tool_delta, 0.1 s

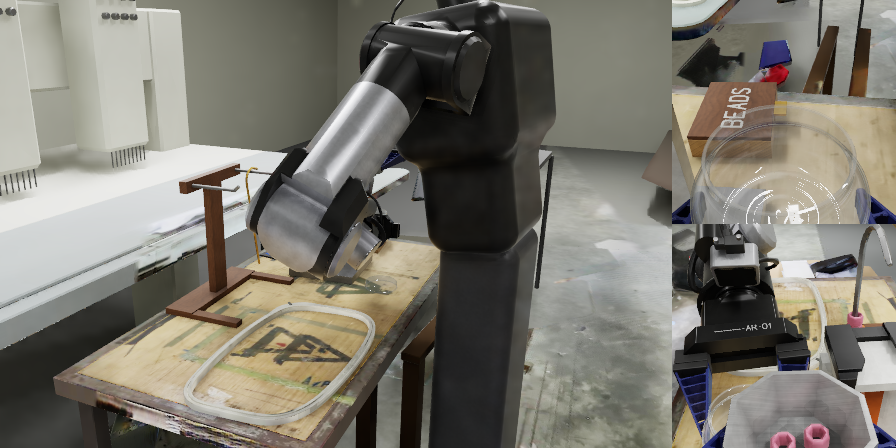R 77 272 1303, -38 20 -90, -92 0 39, 58. L 78 382 1201, 25 21 94, 97 0 -26, 72. Camera 497, 0 30 95, 100 0 0

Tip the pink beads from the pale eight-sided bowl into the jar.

R498487509498500500493 L500500500500500500460
